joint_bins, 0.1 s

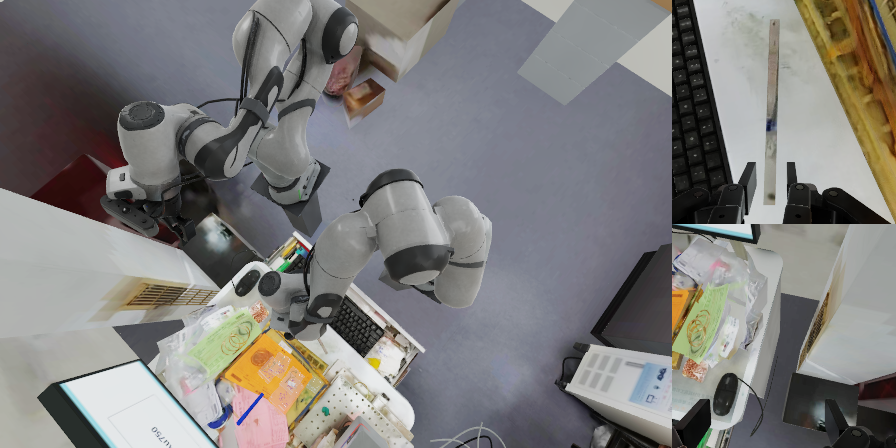R joints -4 -65 -6 -162 -3 127 -10, 349 -358 396, 48 -2 -88, 3 -100 4, 88. L joints -78 26 31 -137 10 151 -122, 367 20 15, 14 30 -94, 90 -44 -1, 27. Camera 270 86 1169, -21 -13 -97, -53 85 0

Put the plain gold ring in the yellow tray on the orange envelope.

128 128 128 128 128 128 128 253 128 128 128 128 128 128 128 78
